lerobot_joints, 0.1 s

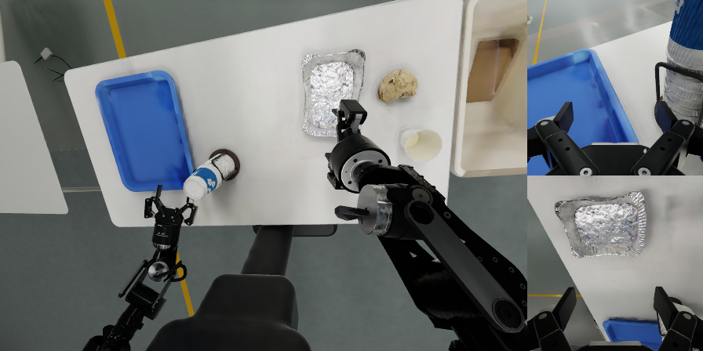R joints 89 -35 -24 77 56 -29 -35, 425 -183 229, 20 23 -95, -98 13 -18, 88. L joints 31 25 -54 -94 -16 -18 -20, 257 268 119, 92 -15 -38, -23 -96 -19, 88. Camera 502 -159 753, -30 22 -93, -6 -97 -22
{"right_j1.pos": 88.7, "right_j2.pos": -35.3, "right_j3.pos": -23.6, "right_j4.pos": 76.9, "right_j5.pos": 56.2, "right_j6.pos": -29.0, "right_j7.pos": -34.8, "right_grip.pos": 100, "left_j1.pos": 31.5, "left_j2.pos": 25.3, "left_j3.pos": -53.9, "left_j4.pos": -94.5, "left_j5.pos": -15.5, "left_j6.pos": -17.9, "left_j7.pos": -19.9, "left_grip.pos": 100}

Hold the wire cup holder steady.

{"right_j1.pos": 83.1, "right_j2.pos": -33.9, "right_j3.pos": -14.3, "right_j4.pos": 92.2, "right_j5.pos": 72.0, "right_j6.pos": -32.0, "right_j7.pos": -14.6, "right_grip.pos": 100, "left_j1.pos": 32.4, "left_j2.pos": 19.7, "left_j3.pos": -46.5, "left_j4.pos": -95.0, "left_j5.pos": -15.8, "left_j6.pos": -13.3, "left_j7.pos": -16.7, "left_grip.pos": 100}
